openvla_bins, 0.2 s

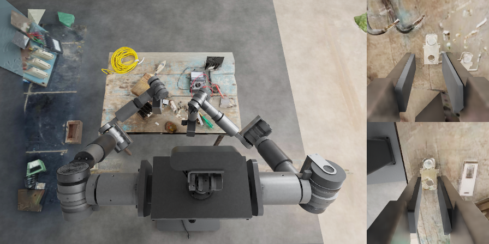R 44 35 1247, -1 35 94, 10 -93 35, 13. L -141 -88 1298, 0 35 94, -4 94 -35, 22. Camera 1203, 1 -35 -94

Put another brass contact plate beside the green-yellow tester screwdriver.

128 128 128 128 128 128 34 128 128 129 128 128 128 70
